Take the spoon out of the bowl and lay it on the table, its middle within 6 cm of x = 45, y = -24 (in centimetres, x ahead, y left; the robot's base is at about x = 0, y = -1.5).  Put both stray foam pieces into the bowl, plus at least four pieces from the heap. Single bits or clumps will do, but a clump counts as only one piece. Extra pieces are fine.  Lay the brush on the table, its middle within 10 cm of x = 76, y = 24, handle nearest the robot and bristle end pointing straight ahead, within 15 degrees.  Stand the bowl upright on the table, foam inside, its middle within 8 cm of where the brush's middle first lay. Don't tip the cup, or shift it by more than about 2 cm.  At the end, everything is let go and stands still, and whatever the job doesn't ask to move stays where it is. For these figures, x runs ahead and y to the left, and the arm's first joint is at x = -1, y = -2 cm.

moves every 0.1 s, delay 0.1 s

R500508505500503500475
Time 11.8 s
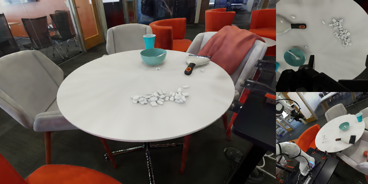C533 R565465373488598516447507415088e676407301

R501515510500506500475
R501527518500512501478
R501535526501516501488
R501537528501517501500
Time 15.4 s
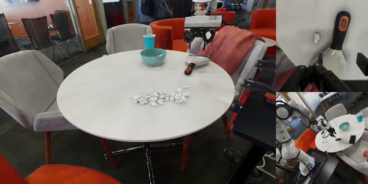C533 R574563433510598517409502542063e623409375

R494517514502506501500
R494515512502506501500
R495513511501505501500
R495511510501504501500
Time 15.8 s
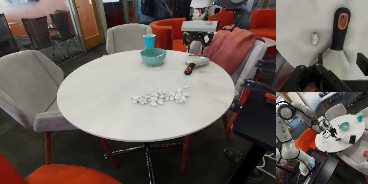C533 R574567435511598517412502547063e621413379

R495511510501504501500
R496511509502504501500
R495509508502503501500
R495506507
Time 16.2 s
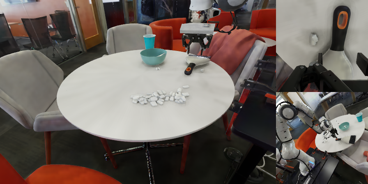C533 R574569436512598516414502550063e620415381

R494504506
R495502506
R495502506
R496502506
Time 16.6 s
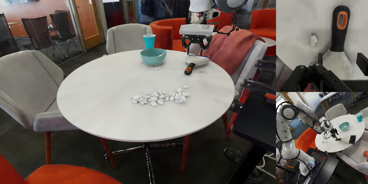C533 R574570437511598517414501551063e619415382

R496502505
R497502503
R498501501
hold
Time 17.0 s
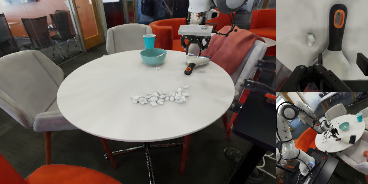C533 R573571438511598518414500552063e618416382

hold
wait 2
R501508500500501500493
R501517501500502500493
R502528503500503500495
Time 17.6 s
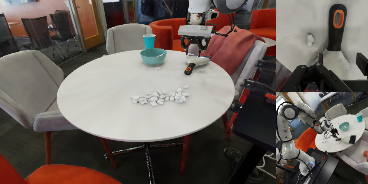C533 R573571438511598518415500552059e617417382

R501534504499503500500
R500532505
R499529505499502500500
R499524506
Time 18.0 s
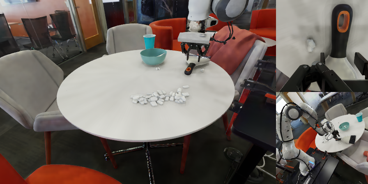C533 R574580439512598517416501554056e615422386

R499519505
R499516505
R499513504
R499511503
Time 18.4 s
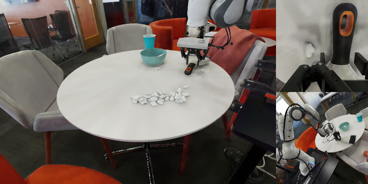C533 R575585440512598517416501555056e612426389

R499510503
R499509503
R499508502
R498507502
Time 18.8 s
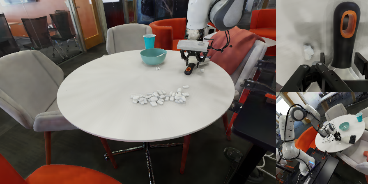C533 R575588440512598517416501555056e611429390

R498505501
R498503501
R498501501
hold
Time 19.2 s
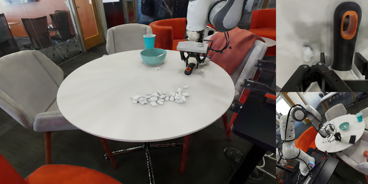C533 R575589441512598517416501555056e611430391

hold
hold
hold
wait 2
R500501500500501500460
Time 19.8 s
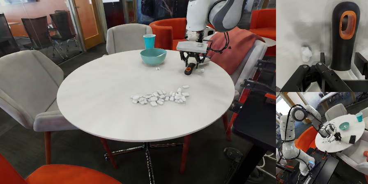C533 R575589441512598517416501555056e611430391

R500500500500501500460
R500500500500501500460
R500500500500500500460
R501500500500500500464
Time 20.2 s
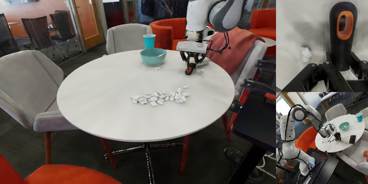C533 R575590441512598517417501555037e611430391

R501500500500500500464
R501500500500500500464
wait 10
R500491499
R500482499
R491464495500497500490
R482446491500494500490
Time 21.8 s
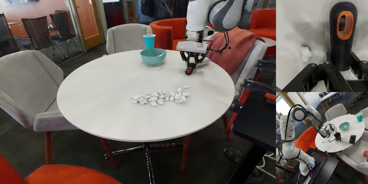C533 R574589441512598517417500555037e611429390

R467436484500486500490
R460433478500480498490
R461443475500479497490
R465455476499480496490
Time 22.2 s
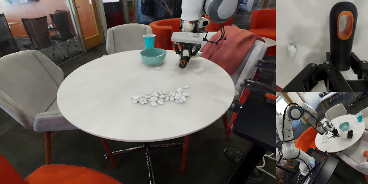C533 R561576439506598519411497545037e612423385

R469465478499481496490
R482475485499486496490
R480479487500486496490
R475480488500485496490
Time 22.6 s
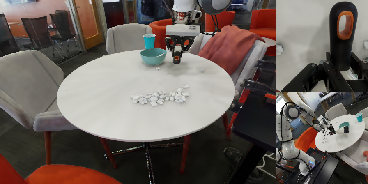C533 R549568433502598520404496529037e611418381

R466479487501483496490
R472480491501487496490
R469482492501487496490
R467484492501485496490
